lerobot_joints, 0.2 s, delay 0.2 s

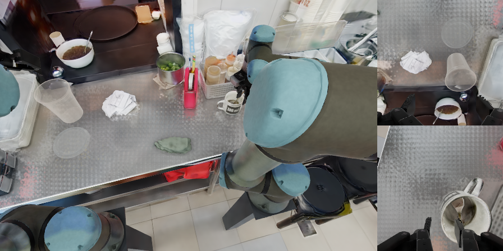R joints 66 -99 131 -122 -91 48, 388 -338 121, 0 0 -100, 95 33 0, 36. L joints 73 -127 112 -105 -83 -14, 376 367 431, 49 -1 -87, 2 100 -1, 88. Camera -123 32 808, 52 -13 -84, -24 -97 0
{"right_j1.pos": 66.3, "right_j2.pos": -98.7, "right_j3.pos": 130.7, "right_j4.pos": -122.3, "right_j5.pos": -90.5, "right_j6.pos": 47.9, "right_grip.pos": 41, "left_j1.pos": 72.7, "left_j2.pos": -126.8, "left_j3.pos": 112.2, "left_j4.pos": -104.6, "left_j5.pos": -83.0, "left_j6.pos": -13.8, "left_grip.pos": 100}

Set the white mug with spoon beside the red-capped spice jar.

{"right_j1.pos": 66.4, "right_j2.pos": -95.8, "right_j3.pos": 132.7, "right_j4.pos": -126.8, "right_j5.pos": -90.7, "right_j6.pos": 47.9, "right_grip.pos": 41, "left_j1.pos": 72.7, "left_j2.pos": -126.8, "left_j3.pos": 112.2, "left_j4.pos": -104.6, "left_j5.pos": -83.0, "left_j6.pos": -13.8, "left_grip.pos": 100}
